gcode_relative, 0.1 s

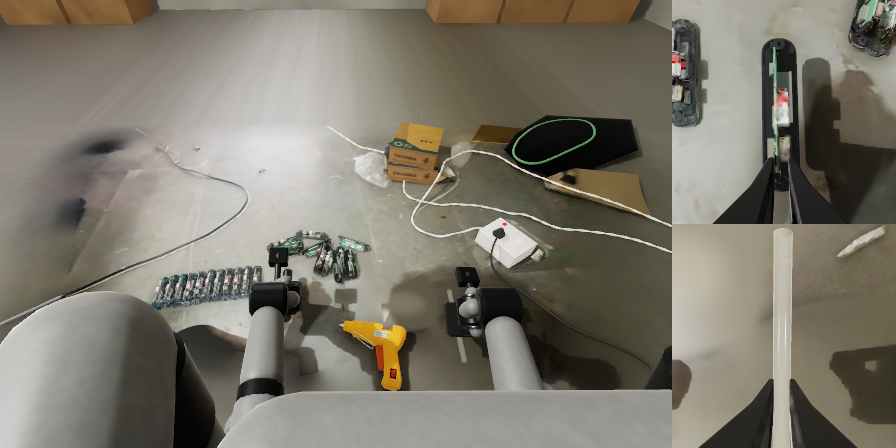R 432 -222 68, 37 -3 -93, -5 -100 1, 10. L 510 186 66, 56 1 -83, 2 -100 0, 9. Base. Camera 65 58 775, 70 0 -72, 0 -100 0

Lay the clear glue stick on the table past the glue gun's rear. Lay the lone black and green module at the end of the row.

T1 G91 G1 X-7.6 Y-9.6 Z-6.5 A0.1 B-0.2 C0.1 S0.0
T2 G91 G1 X10.1 Y9.2 Z-7.7 A-0.2 B0.0 C0.2 S0.0
